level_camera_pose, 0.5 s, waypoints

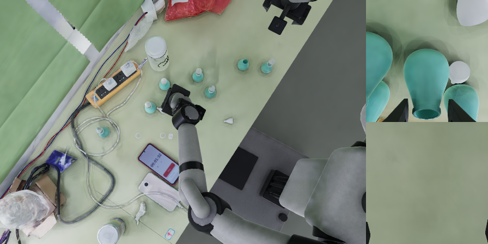R 321 971 470, 1 100 0, -88 1 47, 89. L -52 1101 205, -35 93 15, -40 0 -92, 30. Camera 1157, 0 99 12, 100 0 0
R580743368501600500412501547089 L487775301465593515460500408030

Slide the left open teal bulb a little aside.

R580743367500600500412501547089 L487775301465593515460500408013
